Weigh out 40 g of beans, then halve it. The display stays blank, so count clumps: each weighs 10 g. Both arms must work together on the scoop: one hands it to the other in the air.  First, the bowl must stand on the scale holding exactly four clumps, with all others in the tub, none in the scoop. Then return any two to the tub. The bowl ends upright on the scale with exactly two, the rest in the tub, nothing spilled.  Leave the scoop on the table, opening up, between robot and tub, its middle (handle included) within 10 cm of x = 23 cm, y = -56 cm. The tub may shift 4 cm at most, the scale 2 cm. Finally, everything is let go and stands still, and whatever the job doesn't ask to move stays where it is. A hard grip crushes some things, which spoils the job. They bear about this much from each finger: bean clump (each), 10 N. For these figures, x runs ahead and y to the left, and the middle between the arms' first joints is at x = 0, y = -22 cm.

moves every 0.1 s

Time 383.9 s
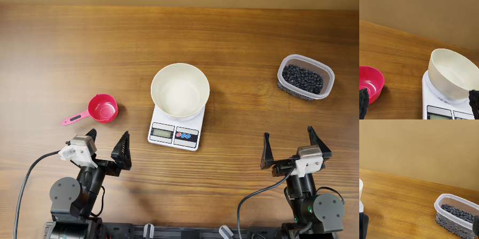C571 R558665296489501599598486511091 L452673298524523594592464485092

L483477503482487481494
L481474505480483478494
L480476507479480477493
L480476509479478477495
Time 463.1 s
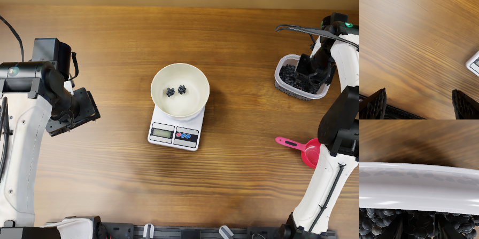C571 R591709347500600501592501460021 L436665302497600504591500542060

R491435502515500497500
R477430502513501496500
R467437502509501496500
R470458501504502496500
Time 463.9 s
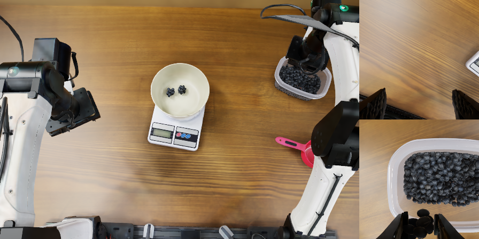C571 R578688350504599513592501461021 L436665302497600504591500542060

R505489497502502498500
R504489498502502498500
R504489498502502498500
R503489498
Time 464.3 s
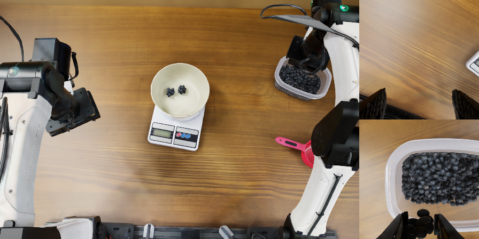C571 R579687349506599513592500460021 L436665302497600504591500542060

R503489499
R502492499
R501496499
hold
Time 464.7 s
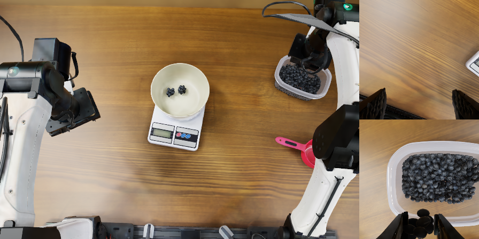C571 R579684349507599515592500460021 L436665302497600504591500542060

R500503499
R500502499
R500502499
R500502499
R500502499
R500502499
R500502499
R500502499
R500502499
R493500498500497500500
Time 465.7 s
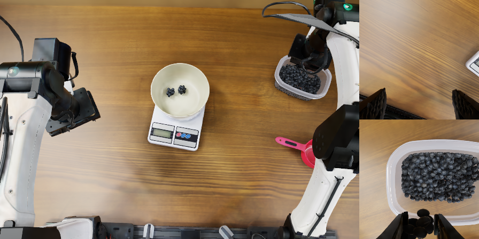C571 R579685349507599514592500460021 L436665302497600504591500542060

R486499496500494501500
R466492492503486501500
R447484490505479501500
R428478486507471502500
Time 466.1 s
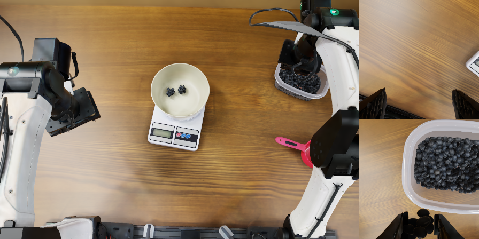C571 R569684345505599515596499471021 L436665302497600504591500542060

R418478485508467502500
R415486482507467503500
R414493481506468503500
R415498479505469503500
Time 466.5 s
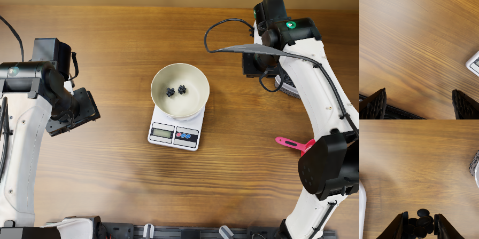C571 R542679340498597523600501504021 L436665302497600504591500542060

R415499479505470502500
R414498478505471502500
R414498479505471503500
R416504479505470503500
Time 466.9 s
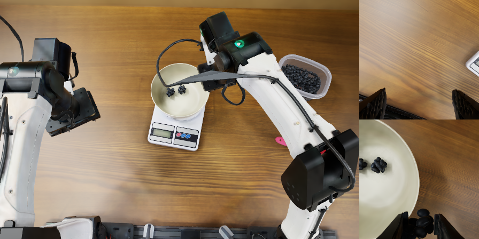C571 R514679333490596527594501534021 L436665302497600504591500542060

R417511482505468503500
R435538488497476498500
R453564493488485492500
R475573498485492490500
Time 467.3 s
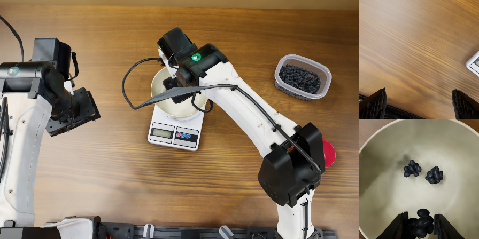C571 R496689329487597521585500553021 L436665302497600504591500542060

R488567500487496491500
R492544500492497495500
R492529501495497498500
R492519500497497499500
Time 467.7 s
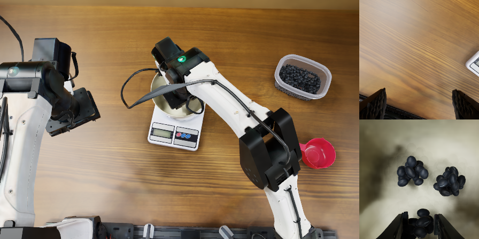C571 R495701329494599512584499554021 L436665302497600504591500542060

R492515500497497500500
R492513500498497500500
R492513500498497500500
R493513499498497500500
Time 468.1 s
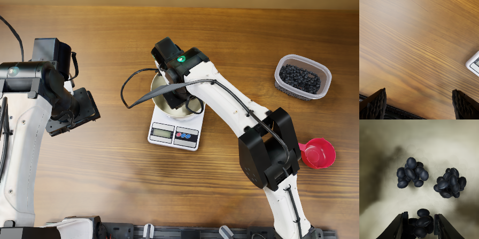C571 R495701329494599512584499554021 L436665302497600504591500542060

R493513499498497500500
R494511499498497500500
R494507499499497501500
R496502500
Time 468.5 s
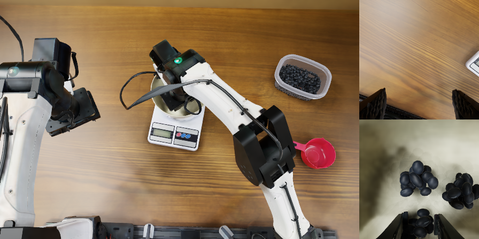C571 R494705329494599510583499556021 L436665302497600504591500542060

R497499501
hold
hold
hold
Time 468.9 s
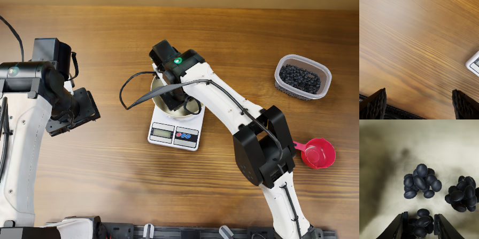C571 R494705329493599510582500557021 L436665302497600504591500542060

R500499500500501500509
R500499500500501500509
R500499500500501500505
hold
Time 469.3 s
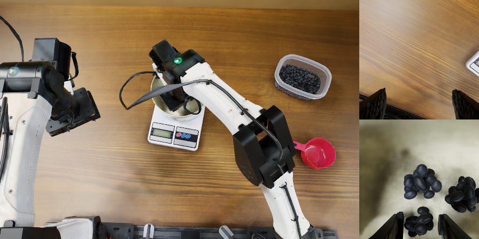C571 R494705329493599510582500557029 L436665302497600504591500542060

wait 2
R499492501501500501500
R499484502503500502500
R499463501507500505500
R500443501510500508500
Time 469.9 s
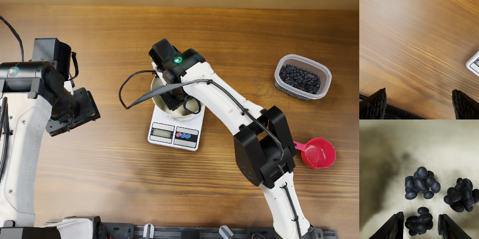C571 R493702330492599512582500557029 L436665302497600504591500542060

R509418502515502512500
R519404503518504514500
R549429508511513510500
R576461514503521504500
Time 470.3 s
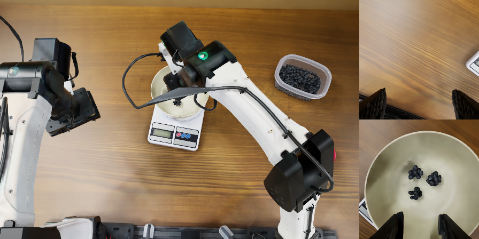C571 R499676331481594529585502552029 L436665302497600504591500542060

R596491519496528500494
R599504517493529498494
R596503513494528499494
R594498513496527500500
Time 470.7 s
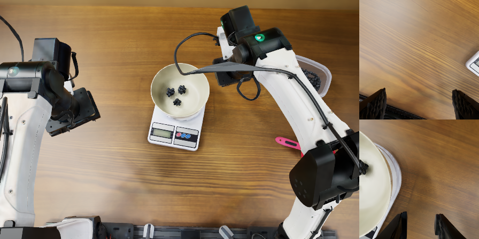C571 R530679338491596526597503524022 L436665302497600504591500542060

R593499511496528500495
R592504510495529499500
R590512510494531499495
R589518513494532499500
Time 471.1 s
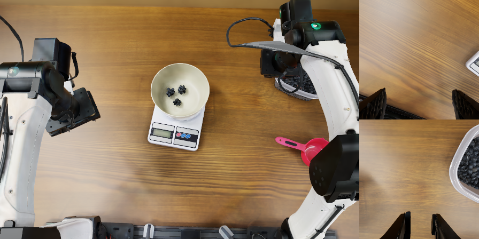C571 R556679341498597524600503497017 L436665302497600504591500542060

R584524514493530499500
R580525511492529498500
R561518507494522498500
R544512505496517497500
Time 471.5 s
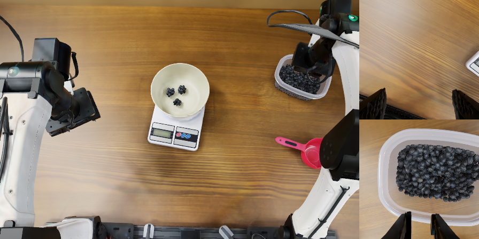C571 R582687345503599516594503466016 L436665302497600504591500542060

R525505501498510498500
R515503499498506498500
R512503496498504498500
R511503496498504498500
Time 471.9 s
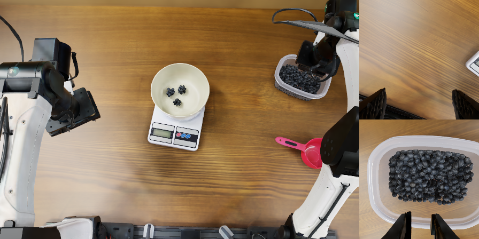C571 R584687346504599516593502463016 L436665302497600504591500542060

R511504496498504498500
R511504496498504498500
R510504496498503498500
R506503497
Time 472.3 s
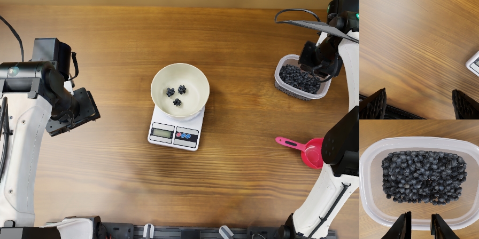C571 R586688346506599515592501460016 L436665302497600504591500542060

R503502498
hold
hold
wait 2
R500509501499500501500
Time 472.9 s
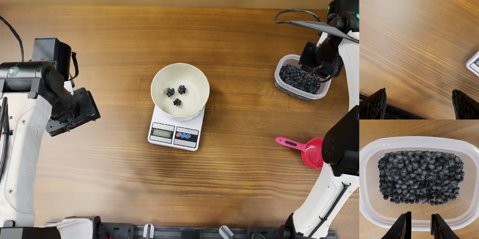C571 R586688345506599514591500460016 L436665302497600504591500542060

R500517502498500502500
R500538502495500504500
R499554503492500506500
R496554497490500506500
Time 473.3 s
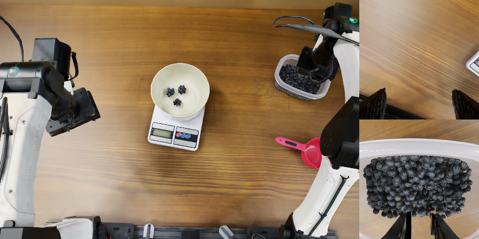C571 R588699346505600507591499458016 L436665302497600504591500542060

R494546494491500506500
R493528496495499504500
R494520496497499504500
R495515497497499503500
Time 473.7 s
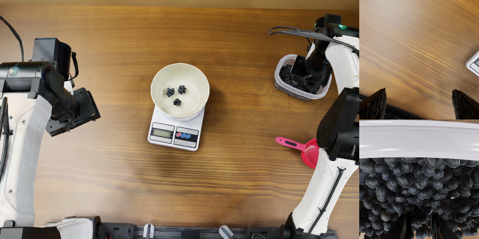C571 R588709344503600501591498458016 L436665302497600504591500542060

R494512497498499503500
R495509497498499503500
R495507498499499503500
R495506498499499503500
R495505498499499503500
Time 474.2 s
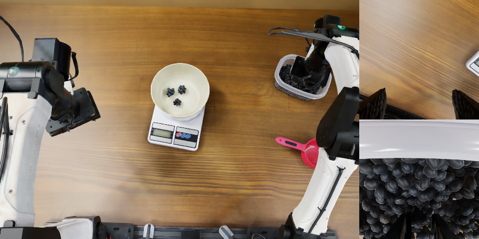C571 R587709344502600500591498458016 L436665302497600504591500542060

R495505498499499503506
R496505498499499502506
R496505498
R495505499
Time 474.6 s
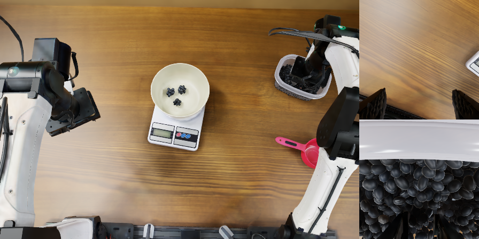C571 R588709344502600500591498458021 L436665302497600504591500542060

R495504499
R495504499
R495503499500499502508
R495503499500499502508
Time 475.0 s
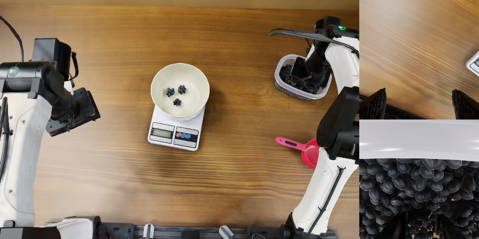C571 R588710344502600499591498458026 L436665302497600504591500542060

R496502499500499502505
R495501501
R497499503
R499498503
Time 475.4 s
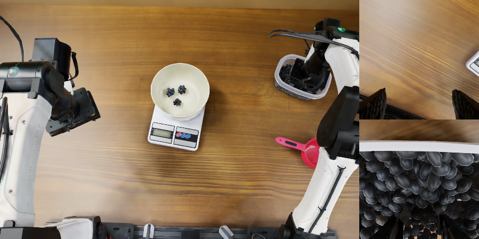C571 R587711343499600499591501458028 L436665302497600504591500542060

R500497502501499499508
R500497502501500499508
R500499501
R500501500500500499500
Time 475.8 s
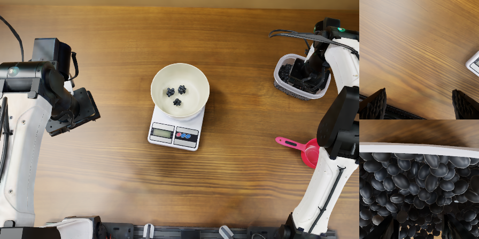C571 R587711343499600499591501458035 L436665302497600504591500542060

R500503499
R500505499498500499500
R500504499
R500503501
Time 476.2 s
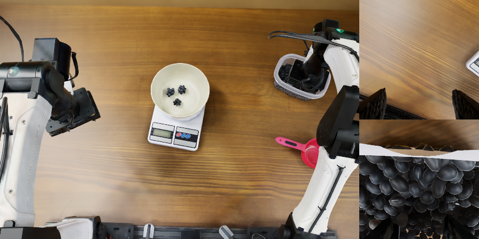C571 R587713343499600498591500458036 L436665302497600504591500542060

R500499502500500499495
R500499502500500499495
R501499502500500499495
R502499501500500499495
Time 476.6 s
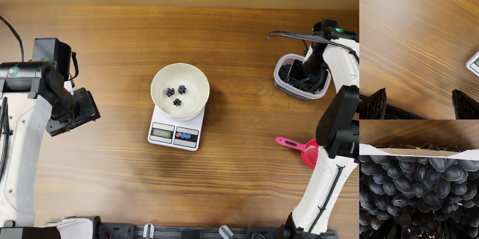C571 R586713343499600498591500459030 L436665302497600504591500542060

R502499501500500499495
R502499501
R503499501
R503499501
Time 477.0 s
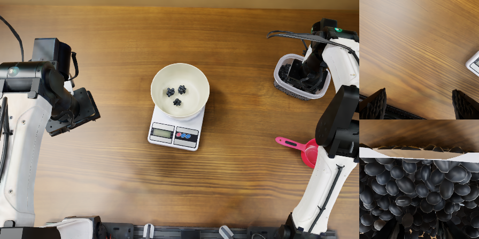C571 R586713344499600498591500459027 L436665302498600504591500542060

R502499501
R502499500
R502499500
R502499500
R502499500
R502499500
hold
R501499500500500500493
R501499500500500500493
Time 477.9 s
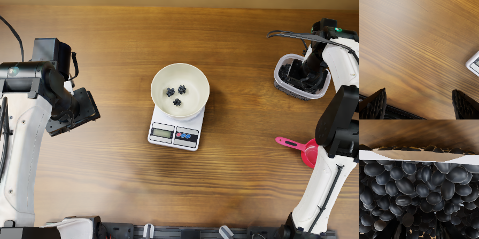C571 R586713344499600498591500459022 L436665302498600504591500542060

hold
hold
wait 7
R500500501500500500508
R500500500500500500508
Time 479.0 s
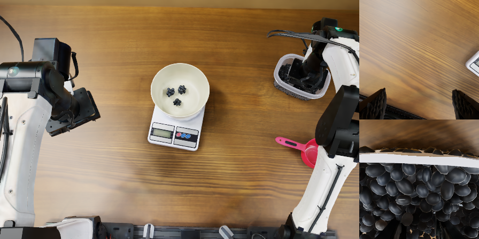C571 R586712344499600498591500459025 L436665302498600504591500542060

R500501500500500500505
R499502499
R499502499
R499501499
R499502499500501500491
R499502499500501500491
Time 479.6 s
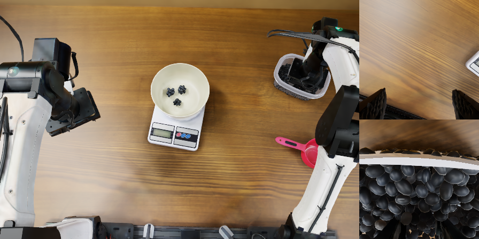C571 R586712344499600498591500459022 L436665302498600504591500542060

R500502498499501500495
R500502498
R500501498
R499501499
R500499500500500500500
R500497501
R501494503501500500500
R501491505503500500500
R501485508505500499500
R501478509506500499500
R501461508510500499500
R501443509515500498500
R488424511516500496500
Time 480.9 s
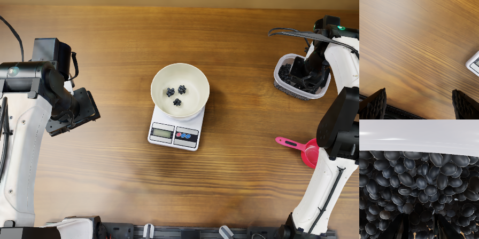C571 R586707345500600502591501459020 L436665302498600504591500542060

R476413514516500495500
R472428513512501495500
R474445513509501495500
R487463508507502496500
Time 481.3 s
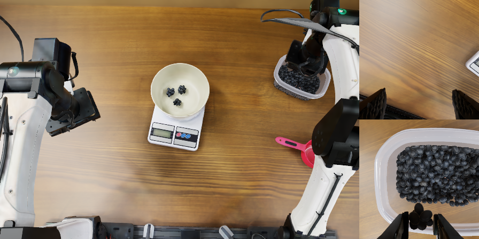C571 R578690348504599510592501460020 L436665302498600504591500542060

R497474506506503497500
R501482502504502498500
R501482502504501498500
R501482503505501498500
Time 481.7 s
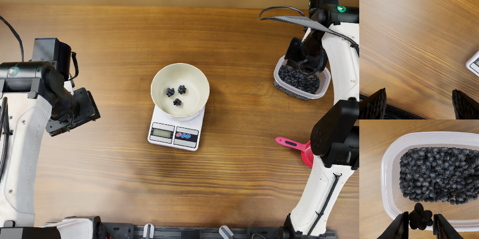C571 R578689349505599511591500459020 L436665302498600504591500542060

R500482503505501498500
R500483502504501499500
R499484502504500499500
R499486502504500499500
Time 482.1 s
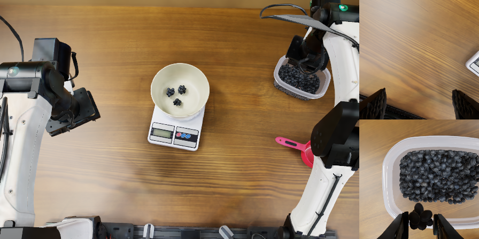C571 R578687349506599513591500458020 L436665302498600504591500542060

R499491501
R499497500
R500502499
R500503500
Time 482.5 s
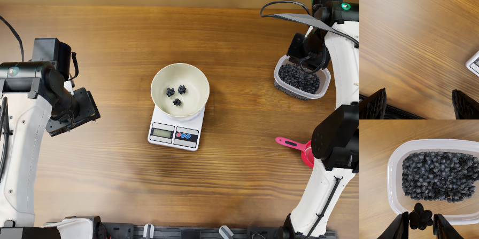C571 R578684349507599515591500458020 L436665302498600504591500542060

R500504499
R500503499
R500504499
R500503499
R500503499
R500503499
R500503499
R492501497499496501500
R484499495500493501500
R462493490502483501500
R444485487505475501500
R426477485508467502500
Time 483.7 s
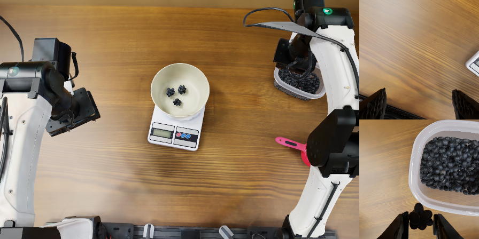C571 R566684346505599516596499473020 L436665302498600504591500542060

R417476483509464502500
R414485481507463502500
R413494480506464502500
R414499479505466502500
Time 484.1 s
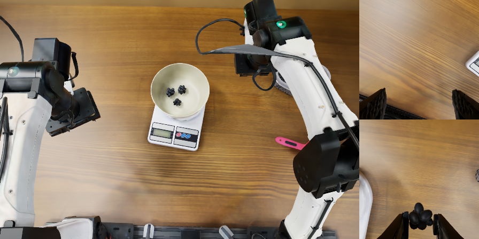C571 R537679342497597525599500511020 L436665302498600504591500542060

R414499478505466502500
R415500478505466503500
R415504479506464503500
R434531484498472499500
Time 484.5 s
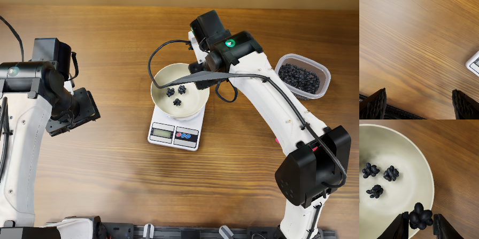C571 R509679336487595529589499545020 L436665302498600504591500542060

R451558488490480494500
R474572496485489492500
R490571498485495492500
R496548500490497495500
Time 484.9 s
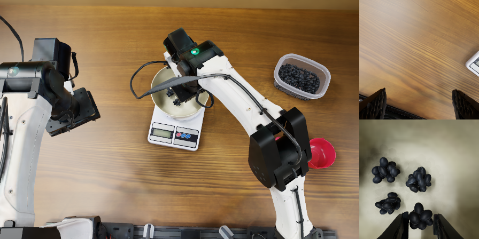C571 R501699333493599514584498554020 L436665302498600504591500542060

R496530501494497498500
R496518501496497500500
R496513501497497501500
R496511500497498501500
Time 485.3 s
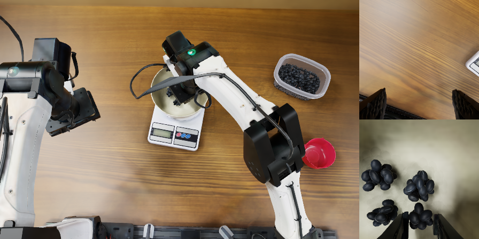C571 R501702334494599512584498555020 L436665302498600504591500542060

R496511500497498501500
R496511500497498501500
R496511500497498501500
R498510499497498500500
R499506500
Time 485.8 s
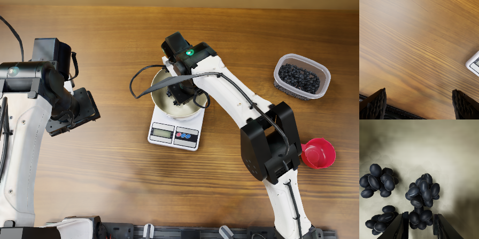C571 R500704334494599510583500556020 L436665302498600504591500542060

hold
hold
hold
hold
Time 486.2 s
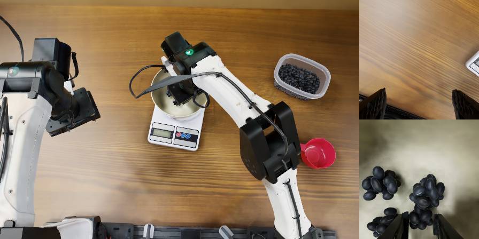C571 R500704334493599510582500557020 L436665302498600504591500542060

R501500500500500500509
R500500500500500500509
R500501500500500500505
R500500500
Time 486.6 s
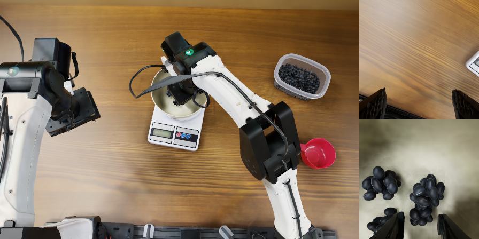C571 R500704334493599510582500557028 L436665302498600504591500542060

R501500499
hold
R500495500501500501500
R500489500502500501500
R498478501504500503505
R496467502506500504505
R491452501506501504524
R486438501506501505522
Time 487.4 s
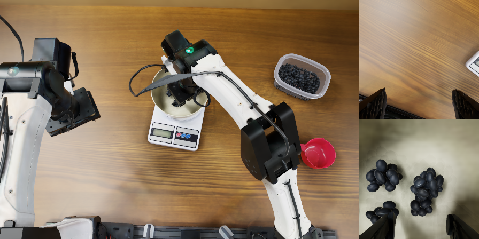C571 R500700333494599508582500557048 L436665302498600504591500542060

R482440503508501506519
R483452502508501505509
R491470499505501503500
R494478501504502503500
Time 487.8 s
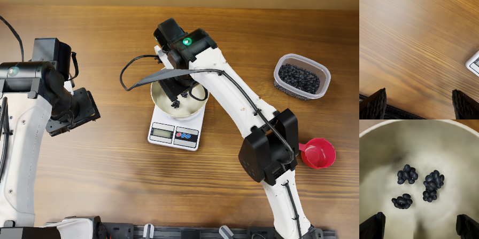C571 R496690334491599512581500558062 L436665302498600504591500542060

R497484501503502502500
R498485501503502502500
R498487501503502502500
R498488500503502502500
